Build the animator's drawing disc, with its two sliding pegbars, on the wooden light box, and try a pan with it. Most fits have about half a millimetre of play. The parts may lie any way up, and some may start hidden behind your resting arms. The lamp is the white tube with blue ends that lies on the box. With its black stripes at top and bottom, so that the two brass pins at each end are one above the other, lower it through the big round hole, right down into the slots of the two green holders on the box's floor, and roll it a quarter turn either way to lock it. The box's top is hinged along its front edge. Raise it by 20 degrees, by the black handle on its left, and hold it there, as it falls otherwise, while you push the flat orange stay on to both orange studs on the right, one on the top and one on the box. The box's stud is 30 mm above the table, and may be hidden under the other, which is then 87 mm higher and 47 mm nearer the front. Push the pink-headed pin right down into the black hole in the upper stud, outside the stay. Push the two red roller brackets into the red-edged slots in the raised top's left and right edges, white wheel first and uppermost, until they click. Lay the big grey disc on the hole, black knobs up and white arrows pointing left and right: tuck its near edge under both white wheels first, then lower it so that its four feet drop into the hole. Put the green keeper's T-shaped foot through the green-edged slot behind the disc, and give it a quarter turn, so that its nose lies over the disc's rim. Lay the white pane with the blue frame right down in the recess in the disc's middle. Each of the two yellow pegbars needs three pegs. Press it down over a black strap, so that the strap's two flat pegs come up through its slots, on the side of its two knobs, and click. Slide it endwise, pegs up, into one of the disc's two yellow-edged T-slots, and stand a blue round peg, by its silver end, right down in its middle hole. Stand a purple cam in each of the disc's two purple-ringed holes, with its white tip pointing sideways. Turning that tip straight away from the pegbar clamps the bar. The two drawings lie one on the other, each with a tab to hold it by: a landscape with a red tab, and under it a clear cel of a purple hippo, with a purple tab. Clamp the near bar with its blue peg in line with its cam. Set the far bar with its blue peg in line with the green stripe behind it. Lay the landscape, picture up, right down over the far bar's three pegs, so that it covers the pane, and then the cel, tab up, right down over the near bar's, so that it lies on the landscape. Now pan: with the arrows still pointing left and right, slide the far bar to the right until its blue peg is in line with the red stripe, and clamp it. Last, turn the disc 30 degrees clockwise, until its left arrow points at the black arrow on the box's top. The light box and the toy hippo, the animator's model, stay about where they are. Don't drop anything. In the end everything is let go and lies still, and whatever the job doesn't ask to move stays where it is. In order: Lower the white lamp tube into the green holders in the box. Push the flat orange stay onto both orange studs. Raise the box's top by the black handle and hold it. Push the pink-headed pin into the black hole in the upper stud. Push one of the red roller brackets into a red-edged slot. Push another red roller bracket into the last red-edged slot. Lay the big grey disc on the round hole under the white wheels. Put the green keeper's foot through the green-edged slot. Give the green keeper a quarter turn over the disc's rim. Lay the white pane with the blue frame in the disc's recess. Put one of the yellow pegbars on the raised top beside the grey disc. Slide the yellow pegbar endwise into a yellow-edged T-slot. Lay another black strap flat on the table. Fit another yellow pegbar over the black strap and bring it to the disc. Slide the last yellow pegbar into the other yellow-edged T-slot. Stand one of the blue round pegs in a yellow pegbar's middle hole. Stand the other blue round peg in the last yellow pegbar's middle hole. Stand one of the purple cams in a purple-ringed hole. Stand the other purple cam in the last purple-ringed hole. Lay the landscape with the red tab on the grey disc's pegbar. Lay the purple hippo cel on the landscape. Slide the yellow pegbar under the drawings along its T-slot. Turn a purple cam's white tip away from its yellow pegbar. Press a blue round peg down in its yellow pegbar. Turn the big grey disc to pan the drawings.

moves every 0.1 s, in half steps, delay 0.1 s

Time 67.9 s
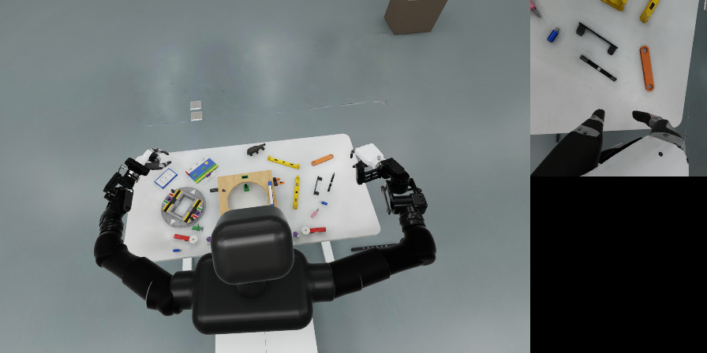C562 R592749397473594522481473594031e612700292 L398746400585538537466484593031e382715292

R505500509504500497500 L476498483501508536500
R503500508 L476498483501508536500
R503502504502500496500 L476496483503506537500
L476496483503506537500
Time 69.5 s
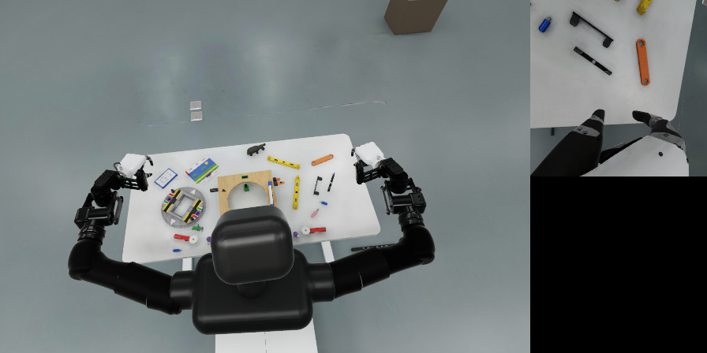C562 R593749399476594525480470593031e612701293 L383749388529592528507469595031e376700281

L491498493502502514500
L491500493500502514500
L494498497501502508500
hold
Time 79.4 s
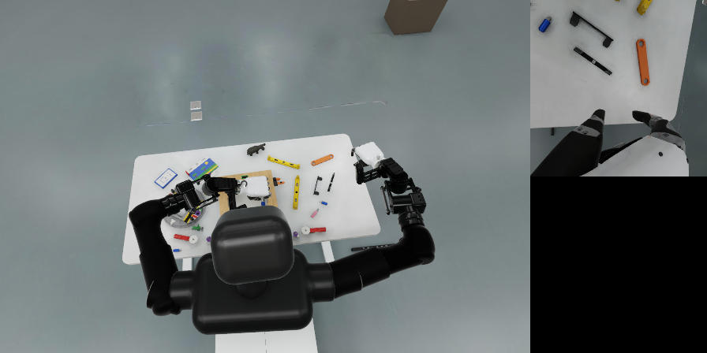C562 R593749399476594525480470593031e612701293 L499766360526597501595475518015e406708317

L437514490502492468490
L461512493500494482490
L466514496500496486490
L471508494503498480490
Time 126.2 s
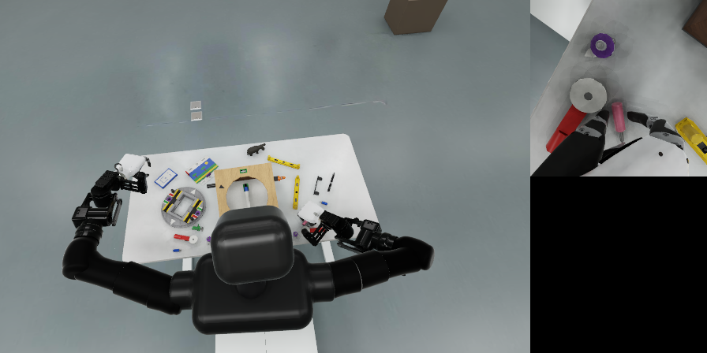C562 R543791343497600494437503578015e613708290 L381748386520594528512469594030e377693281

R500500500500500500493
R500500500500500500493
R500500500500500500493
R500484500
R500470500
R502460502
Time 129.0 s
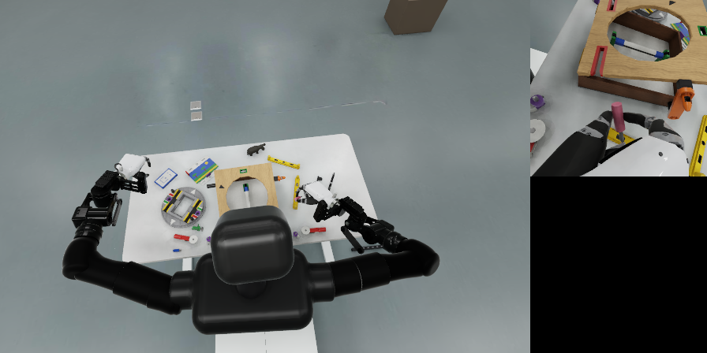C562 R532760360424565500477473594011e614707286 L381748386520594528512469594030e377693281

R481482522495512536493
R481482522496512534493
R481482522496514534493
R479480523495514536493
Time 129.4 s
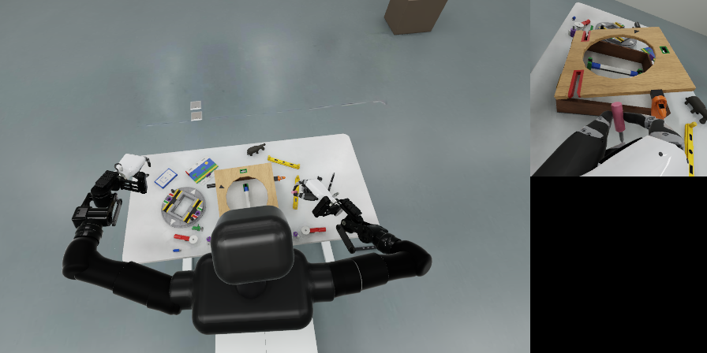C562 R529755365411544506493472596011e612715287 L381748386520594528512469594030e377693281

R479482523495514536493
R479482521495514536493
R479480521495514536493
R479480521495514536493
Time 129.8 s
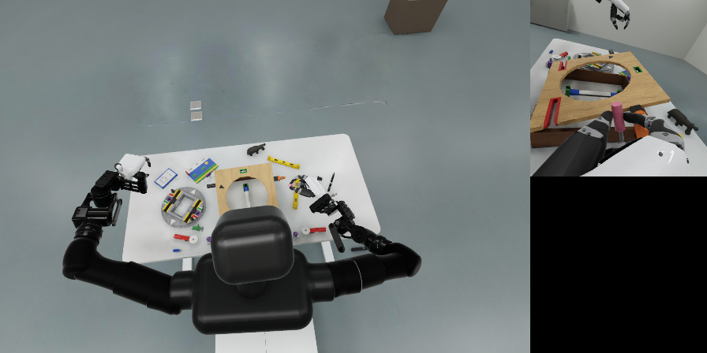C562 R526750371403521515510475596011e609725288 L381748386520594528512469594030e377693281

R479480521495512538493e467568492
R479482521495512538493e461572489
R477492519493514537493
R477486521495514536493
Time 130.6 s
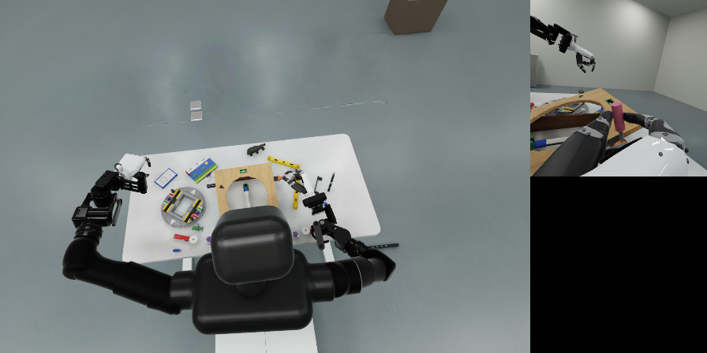C562 R521745379405485529531486594011e597743288 L381748386520594528512469594030e377693281

R496518499
R498514502
R499512504
R499512504
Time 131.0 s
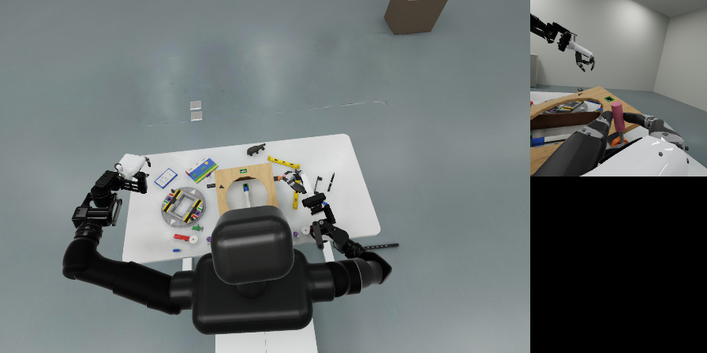C562 R521747380406485529531487594011e595746286 L381748386520594528512469594030e377693281

R498512504
R498506502e489512493
R498502500e491510491
R496506498
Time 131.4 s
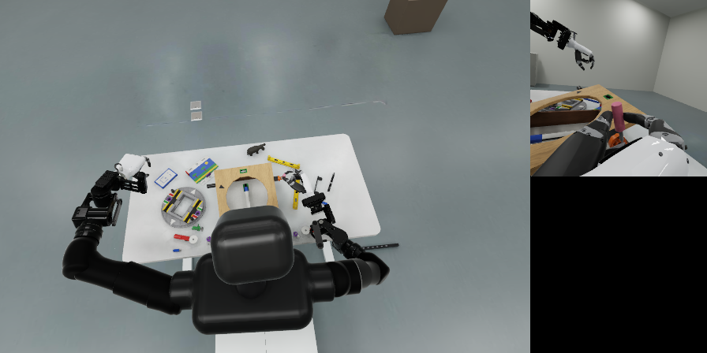C562 R521748380406485529531486594011e594748286 L381748386520594528512469594030e377693281

R496504498
hold
hold
hold
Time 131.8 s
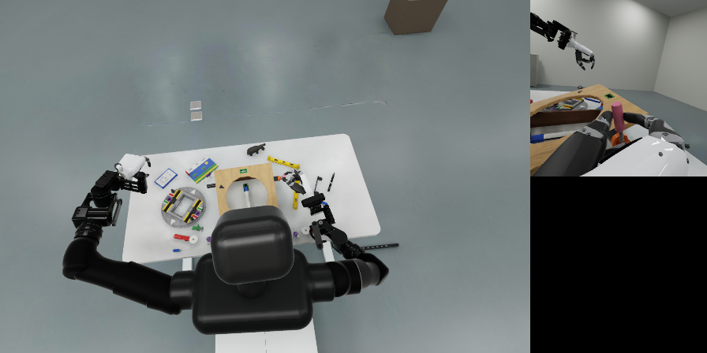C562 R521749380406485529531487594011e593748285 L381748386520594528512469594030e377693281

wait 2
R498502502501500504493
R498504504503500508493
R496506503500500512493
R496504503500500512493
R496508503501500506493
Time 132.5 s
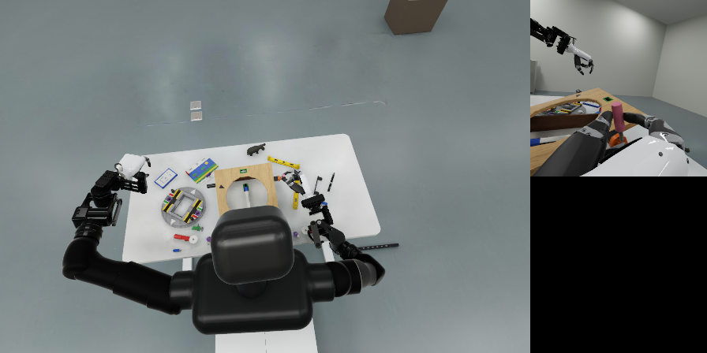C562 R520749381407479529532487594011e590750285 L381748386520594528512469594030e377693281

R498512504
R498508502e487512492
R498508502e487512492
R498516502
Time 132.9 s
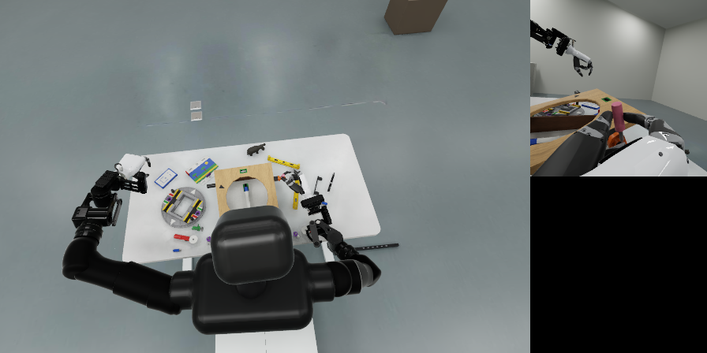C562 R520751381407477529533487594011e588752285 L381748386520594528512469594030e377693281

R498510502
R498508504
R498510504
R499510504
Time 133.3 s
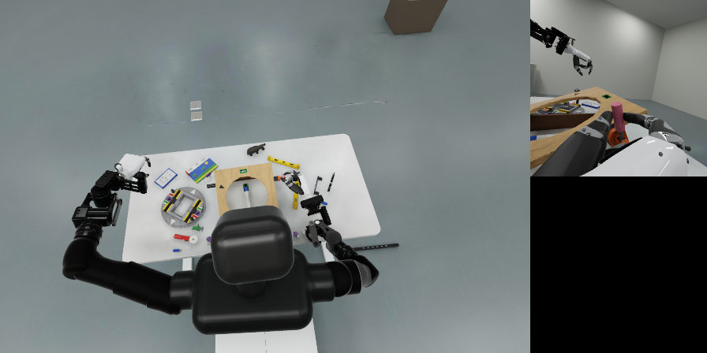C562 R520753382407477529533487594011e586754285 L381748386520594528512469594030e377693281

R499510504
R499512504
R499508504e487510494
R499508504e487510492
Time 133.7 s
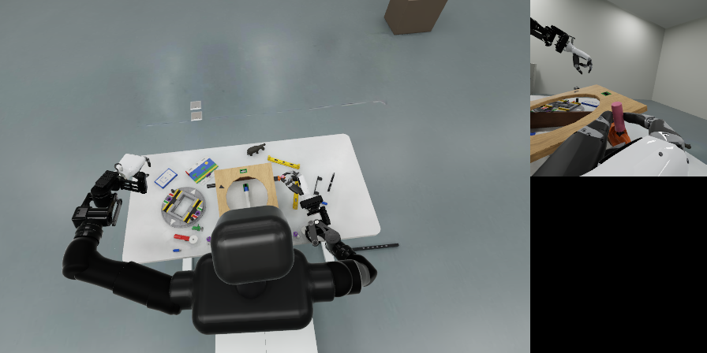C562 R520754382407477529532487594011e585754285 L381748386520594528512469594030e377693281

R500508502
R500506502
R500506502
R500506502
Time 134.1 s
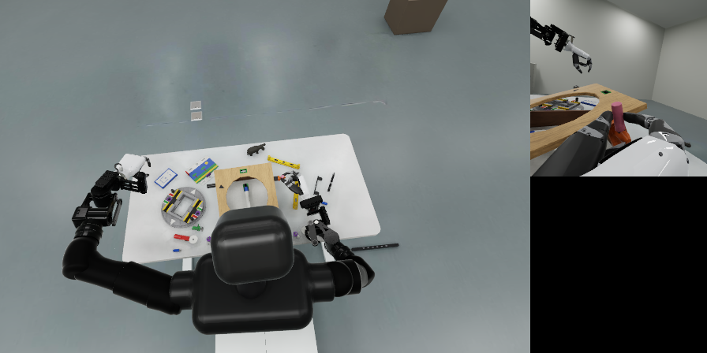C562 R520755383407477529533487594011e584755285 L381748386520594528512469594030e377693281

R500506502
R500500500
hold
hold
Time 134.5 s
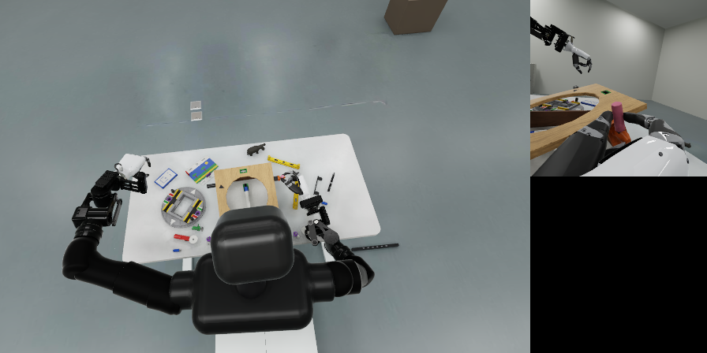C562 R520755383407477529533487594011e583755285 L381748386520594528512469594030e377693281

hold
hold
R500500500502500500524
R500500500502500500524
R500502500500500500514
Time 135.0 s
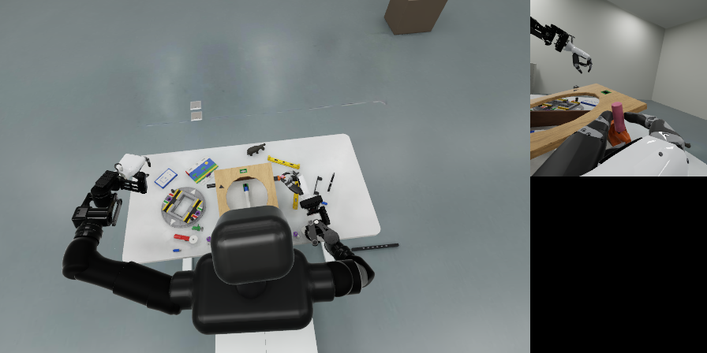C562 R520755383407477529533487594018e583755285 L381748386520594528512469594030e377693281

R498500500500500500505
hold
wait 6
R501482494
R502464486
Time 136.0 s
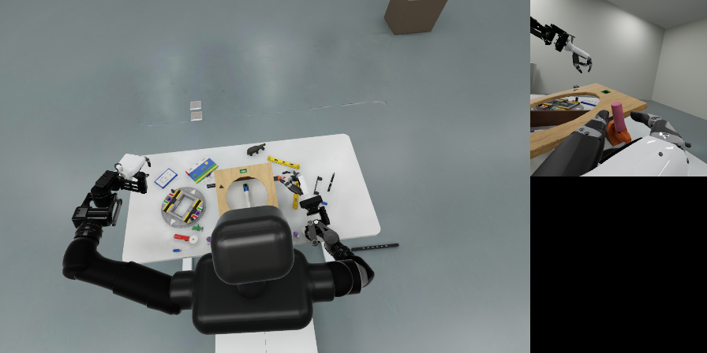C562 R519755383407477529533487594025e584755284 L381748386520594528512469594030e377693281

R518472472499498492500
R531488462496496481500
R544514457494494471506
R550530454492492467506
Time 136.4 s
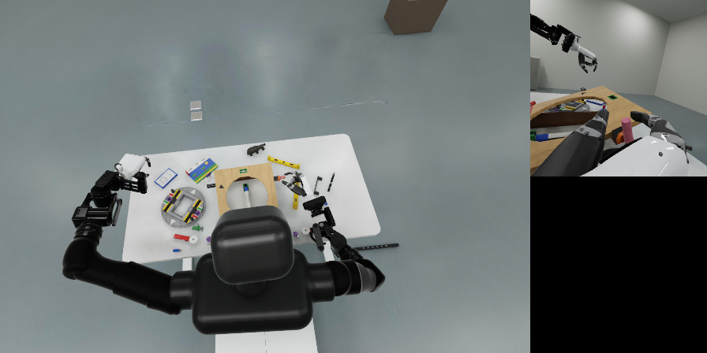C562 R522750377405484527529486595026e592751280 L381748386520594528512469594030e377693281

R536528470493494477505
R536528468495494475500
R542532459494492469500
R536526470493494477500
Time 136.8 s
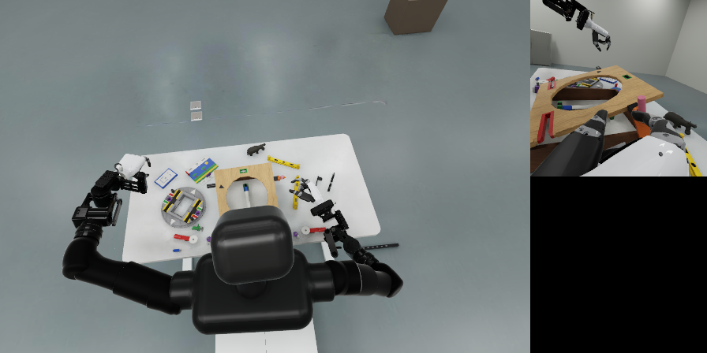C562 R529755370403504522522484596029e601741275 L381748386520594528512469594030e377693281

R536526468493494477500
R542532459494492469500
R534528468495494475500
R536526468493494477500
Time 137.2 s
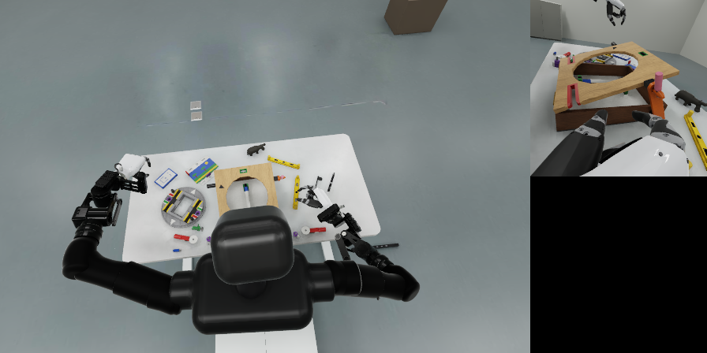C562 R536760363404522517514484598029e608731272 L381748386520594528512469594030e377693281

R542530459492492471500
R532526468495494475500
R535526466493494475500
R542530459492492471500
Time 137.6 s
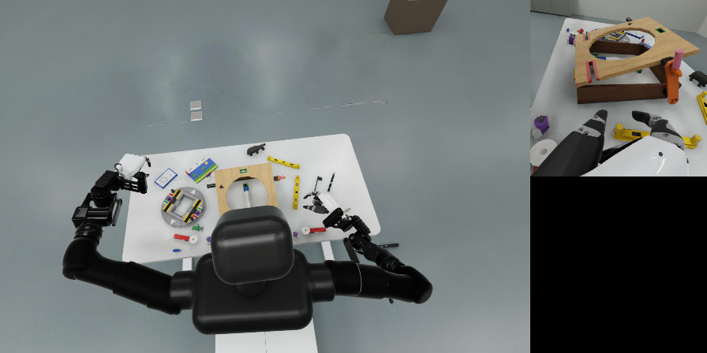C562 R542765356408538512507486599029e612721270 L381748386520594528512469594030e377693281

R534524468495494477500
R536526468495494475500
R542530459494492469500
R534524468493494477500
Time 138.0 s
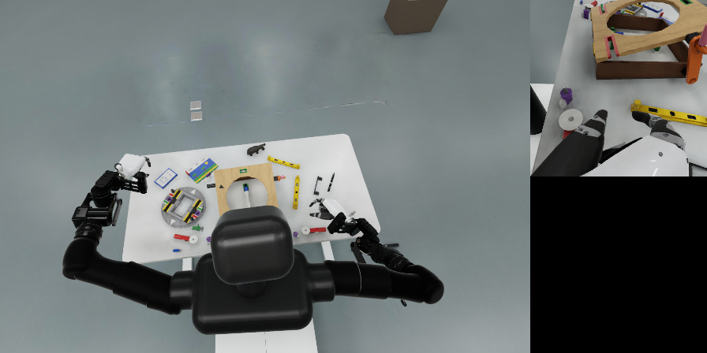C562 R549771349416555506500489599029e615711269 L381748386520594528512469594030e377693281

R534524468493494477500
R539528461494492471500
R532522468495494477500
R530522470494496481500
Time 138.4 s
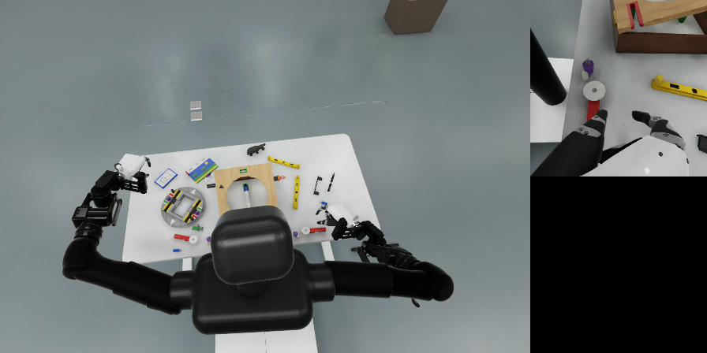C562 R556776343427568500494493600029e616701269 L381748386520594528512469594030e377693281

R530522472495496479500
R528520471493494479500
R521514477496496483500
R514518488497498492500
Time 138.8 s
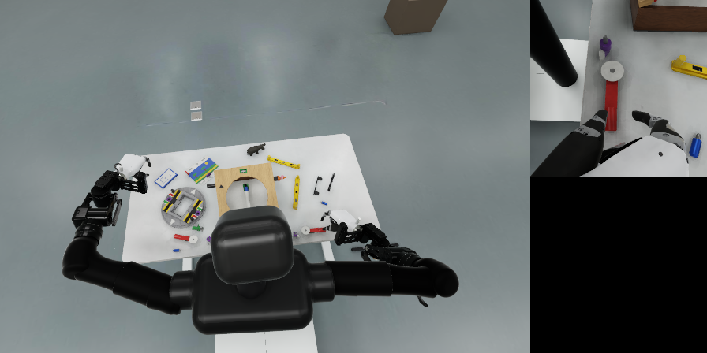C562 R561780338437577496490497599029e615695271 L381748386520594528512469594030e377693281

R505520493
R500518500
R500514500
R502512502
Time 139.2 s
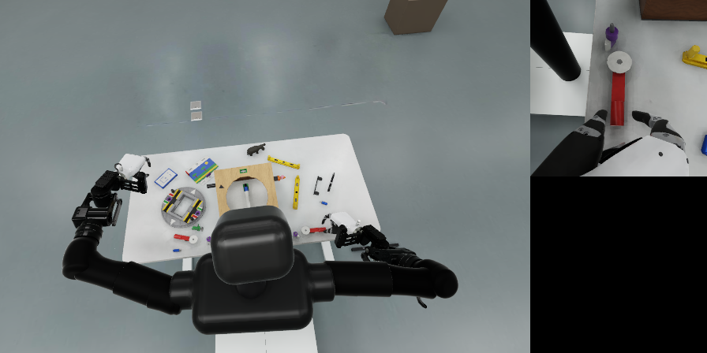C562 R562783336439579494489499599029e615697270 L381748386520594528512469594030e377693281

R500512500
R500512500
R502512500
R500506500
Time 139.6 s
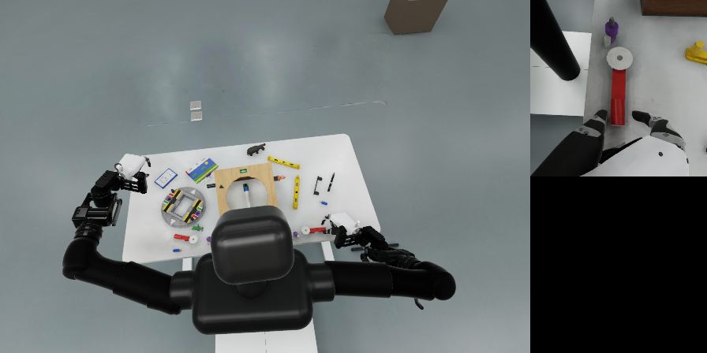C562 R562786336439579494489499599029e616700269 L381748386520594528512469594030e377693281

hold
hold
hold
R500504500
R500508500
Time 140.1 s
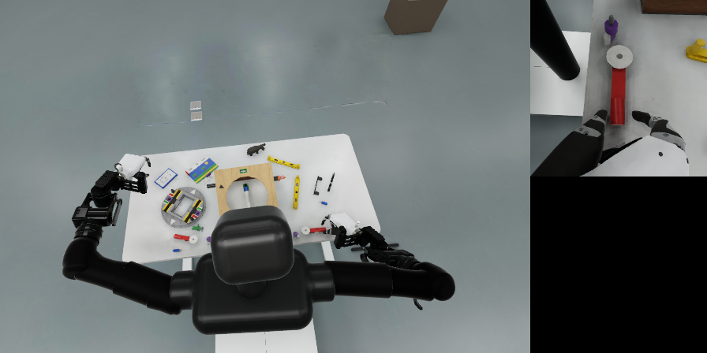C562 R562786336439579494489499599029e616701269 L381748386520594528512469594030e377693281

R502512500
R502512500
R500508500
R500504500
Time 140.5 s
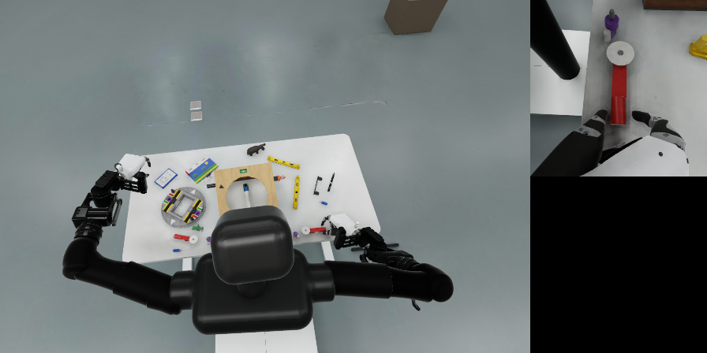C562 R562788336439579494489499599029e616703268 L381748386520594528512469594030e377693281

R502504500
R502506500
hold
hold
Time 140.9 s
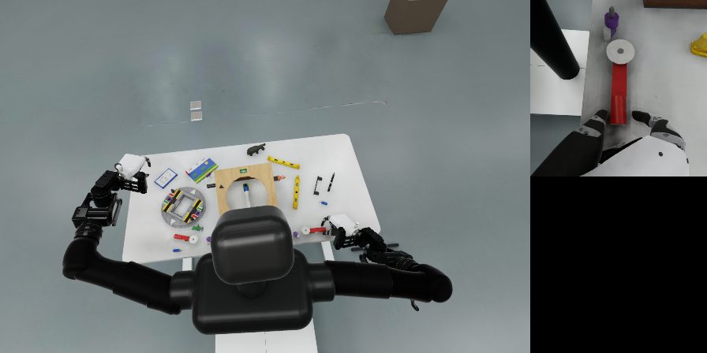C562 R562789336439579494489499599029e615704268 L381748386520594528512469594030e377693281

hold
hold
R500500500500500498468
R500500500500500498468
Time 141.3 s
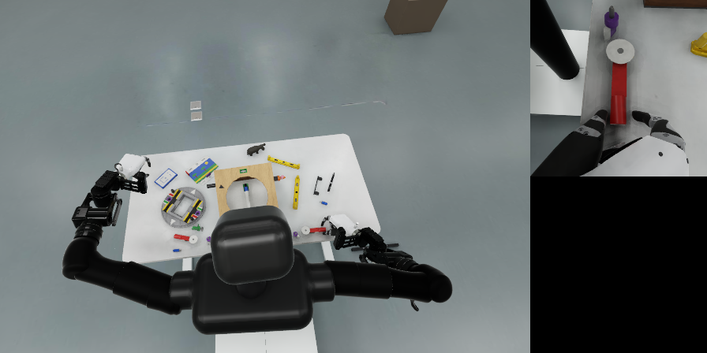C562 R562789336439579494489499599023e615704268 L381748386520594528512469594030e377693281

R500500500500500500487
R500500500500500500487
R500500500500500500487
R500484500
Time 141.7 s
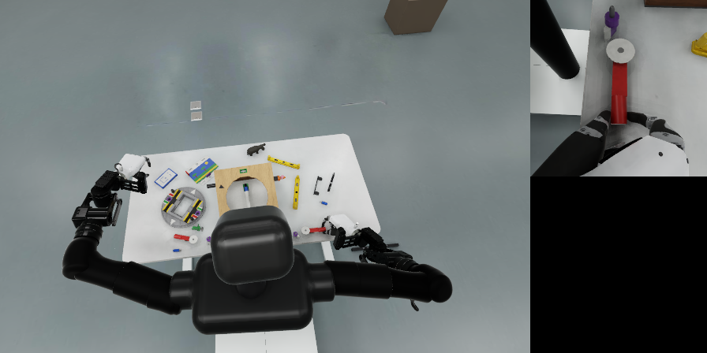C562 R562789336439579494489499599017e615703268 L381748386520594528512469594030e377693281

R500470500
R502464498
R502466496
R502480496
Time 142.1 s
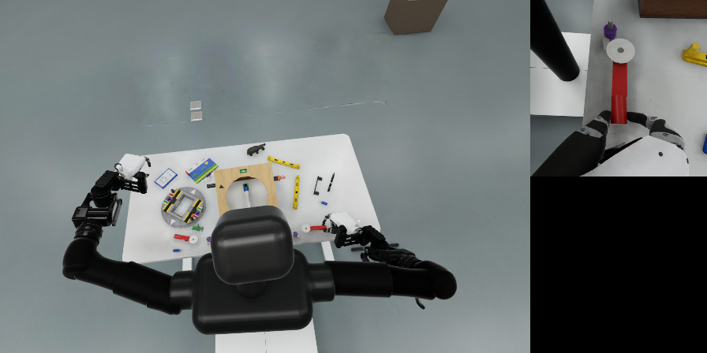C562 R562783337439579495489498599017e615698270 L381748386520594528512469594030e377693281

R501494496
hold
hold
hold
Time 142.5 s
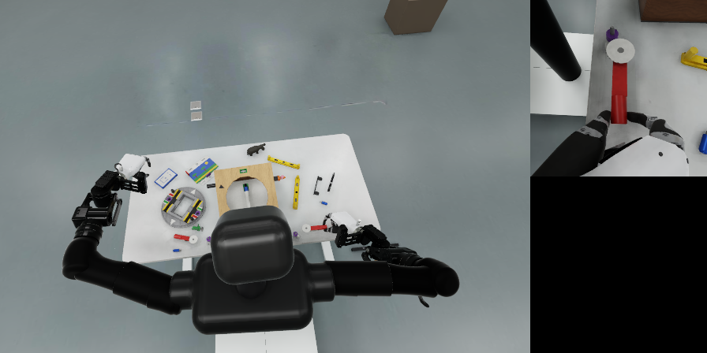C562 R562782336439579494489499599017e615695270 L381748386520594528512469594030e377693281

hold
Re501516476
Re500534452
R503520476492504501490e498546441
R503518480494504501490e492552438
R503518478492502499490e488558436
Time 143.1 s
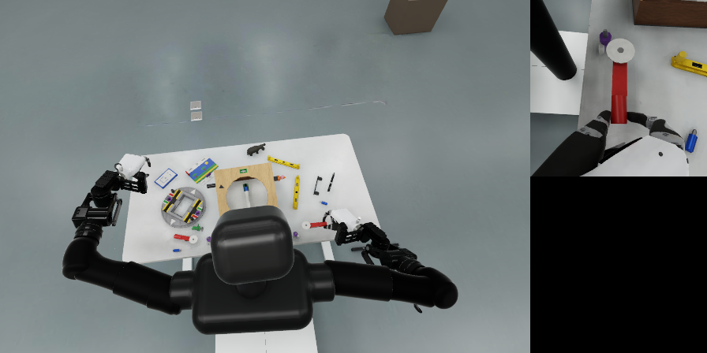C562 R561779339439579496488495599017e615700264 L381748386520594528512469594030e377693281

R509518477492502499490e482562433
R514510488e476566432
R515510492497504496490e470572436
R515506496496504498490e466576439
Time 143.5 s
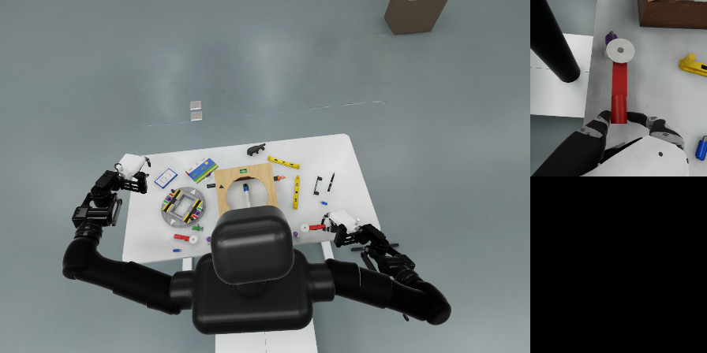C562 R560781337439579494487498599017e613710255 L381748386520594528512469594030e377693281

R512502498e461578445
R512502500e456580452
R510502499e451580457
R508500501e446582465
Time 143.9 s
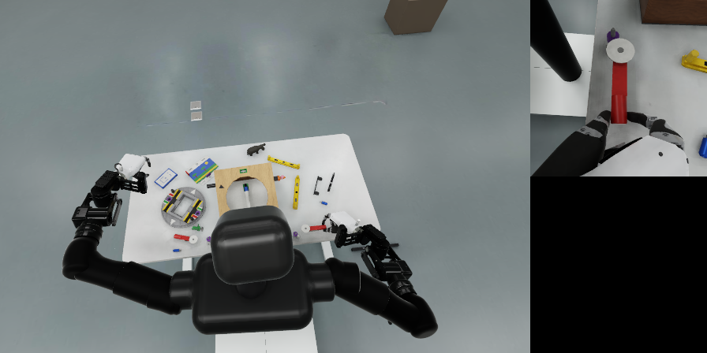C562 R561781336439579493487498599017e607721248 L381748386520594528512469594030e377693281

R506502501e443582472
R506502501
R506502499
R508504497
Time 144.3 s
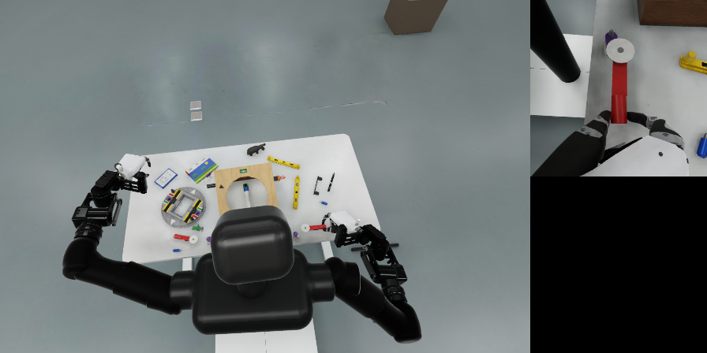C562 R561781337438579494488498599017e601730244 L381748386520594528512469594030e377693281

R506504497
hold
hold
hold
